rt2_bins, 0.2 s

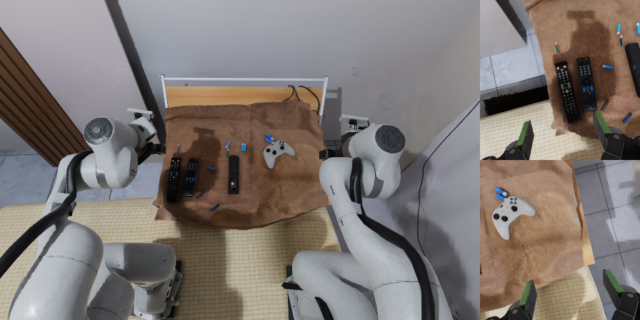R 369 -346 320, 40 -1 -92, -1 -100 1, 88. L 377 324 298, 41 -2 -91, -3 -100 1, 79. Camera -121 -5 1112, 51 0 -86, 4 -100 2

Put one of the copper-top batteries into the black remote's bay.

0 137 140 118 128 141 130 0 139 113 115 130 136 128 38
